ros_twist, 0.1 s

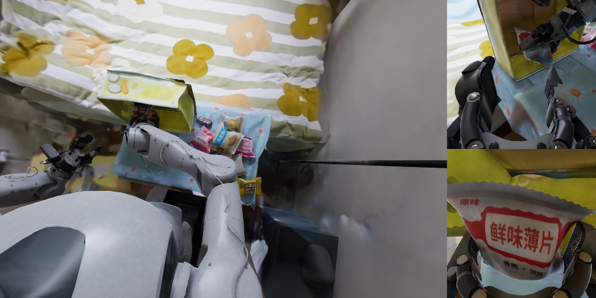R 398 212 60, 49 46 -74, 18 -89 -43, 105. L 239 350 147, 84 -54 1, -54 -84 0, 55. Camera 215 -202 868, 14 3 -99, 19 -98 0

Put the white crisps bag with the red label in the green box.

right_twist: {linear: {x: 0.058, y: 0.018, z: 0.007}, angular: {x: 0.00, y: 0.00, z: 0.00}}
right_gripper: {position: 0.102}
left_twist: {linear: {x: 0.000, y: 0.000, z: 0.000}, angular: {x: 0.00, y: 0.00, z: 0.00}}
left_gripper: {position: 0.055}
